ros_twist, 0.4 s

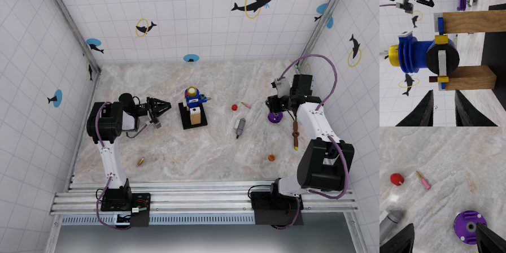R 384 -324 156, 62 17 -77, 26 -96 -1, 57. L 406 137 114, 17 -99 -1, 3 2 -100, 20. Camera -174 2 945, 49 4 -87, 0 -100 -4

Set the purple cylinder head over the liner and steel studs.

right_twist: {linear: {x: -0.042, y: -0.128, z: -0.211}, angular: {x: 0.06, y: 0.02, z: -0.02}}
right_gripper: {position: 0.078}
left_twist: {linear: {x: -0.001, y: 0.001, z: 0.000}, angular: {x: 0.00, y: 0.00, z: -0.01}}
left_gripper: {position: 0.019}
